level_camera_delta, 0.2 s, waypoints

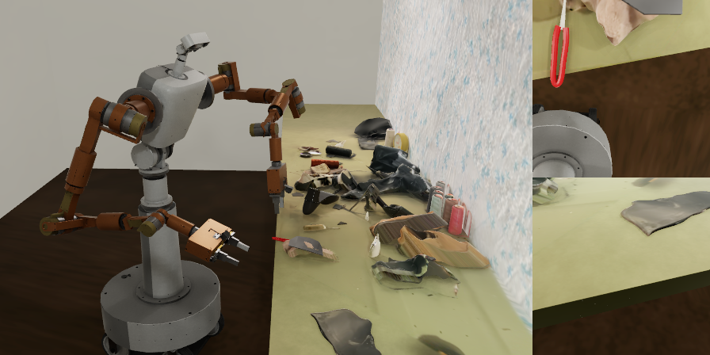R -81 742 1338, 90 33 -30, -32 0 -95, 84. L 47 708 1627, 6 98 -19, -20 -17 -96, 84. Camera 873, 0 34 94, 100 0 0

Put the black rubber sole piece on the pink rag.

R500500500500500500500 L481468516
